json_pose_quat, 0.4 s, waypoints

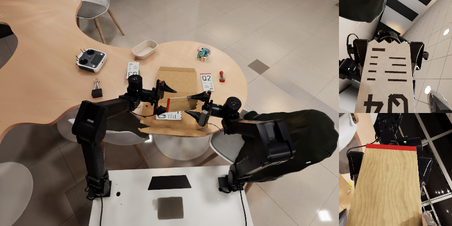R 307 -102 210, 27 96 3, 43 -15 89, 70. L 332 -29 208, -26 -97 -3, 45 -15 88, 88. Camera -145 12 875, 53 -3 -85, -5 -100 1
{"right": {"position": [0.307, -0.102, 0.210], "rotation": [0.070, -0.255, -0.650, -0.713], "gripper": 0.070}, "left": {"position": [0.332, -0.029, 0.208], "rotation": [0.648, 0.714, 0.083, -0.254], "gripper": 0.088}}

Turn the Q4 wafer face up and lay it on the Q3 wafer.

{"right": {"position": [0.295, -0.074, 0.211], "rotation": [0.139, -0.237, -0.659, -0.700], "gripper": 0.064}, "left": {"position": [0.312, -0.004, 0.210], "rotation": [0.663, 0.691, 0.121, -0.262]}}
